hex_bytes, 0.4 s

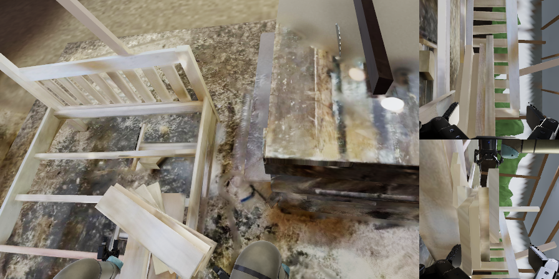R -281 1298 227, -75 -5 66, -1 -100 -9, 87. L -818 1291 387, 3 -9 100, -2 -100 -9, 87. Camera 861, -19 80 57, 97 23 0

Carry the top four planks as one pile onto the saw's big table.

7F47628D28207E77EC0147DB7498E17FB7E47FE007
